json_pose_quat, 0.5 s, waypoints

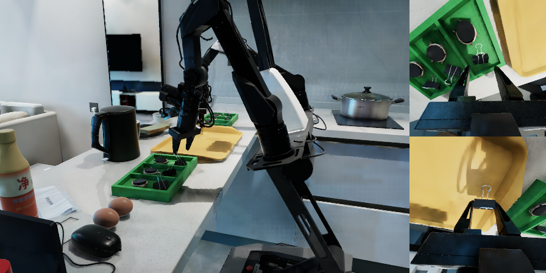R 382 -131 50, -2 0 -100, 31 -95 0, 40. L 274 302 70, 26 -11 -96, -34 -94 1, 49. Camera -152 1132 389, 37 -89 -28, -92 -38 0
{"right": {"position": [0.382, -0.131, 0.050], "rotation": [0.000, -0.988, -0.155, 0.008], "gripper": 0.040}, "left": {"position": [0.274, 0.302, 0.070], "rotation": [0.031, 0.975, -0.171, 0.138], "gripper": 0.049}}

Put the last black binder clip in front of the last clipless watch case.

{"right": {"position": [0.365, -0.202, 0.062], "rotation": [-0.002, -0.976, -0.217, 0.004], "gripper": 0.029}, "left": {"position": [0.279, 0.338, 0.110], "rotation": [0.027, 0.978, -0.160, 0.132], "gripper": 0.084}}
